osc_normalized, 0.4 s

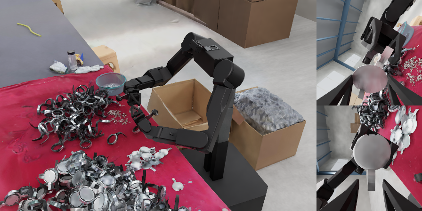R 409 -61 180, -9 98 -15, 13 -14 -98, 37. L 446 -25 179, 20 -95 25, -36 -31 -88, 55. Camera 815 1428 1233, -27 -78 -56, -94 33 0

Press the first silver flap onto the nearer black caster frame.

[-0.001, 0.003, 0.000, 0.000, 0.000, 0.000, 0.22, 0.000, 0.000, 0.000, 0.000, 0.000, 0.000, 0.03]
